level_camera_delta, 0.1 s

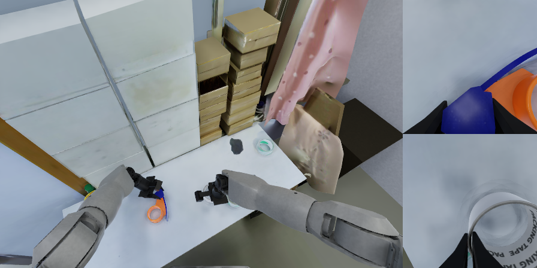R 68 957 284, -17 99 -4, -23 0 97, 5. L -196 986 318, 62 76 -17, -25 -1 -97, 43. Base. Camera 1031, 1 82 57, 100 -1 0

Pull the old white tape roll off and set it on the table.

R502506503500500500495 L500500500500500500492 B500500500
